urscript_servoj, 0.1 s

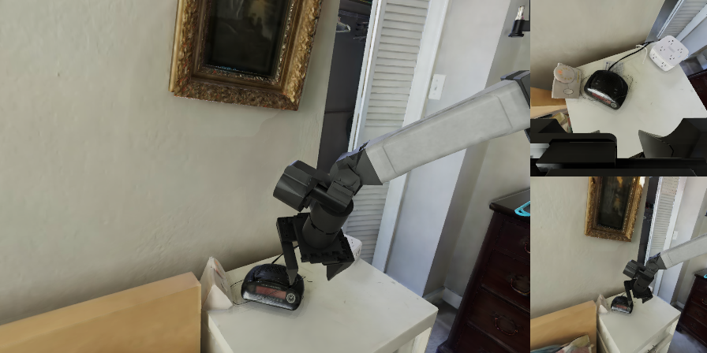R joints 5 142 108 -37 25 49, 518 0 123, 33 -40 -85, -76 -65 1, 74. Camera 370 513 506, 42 -84 -33, -88 -47 6
servoj([0.0811, 2.4706, 1.8799, -0.6455, 0.4394, 0.8613])
rq_move(0)

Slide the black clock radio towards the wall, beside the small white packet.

halt
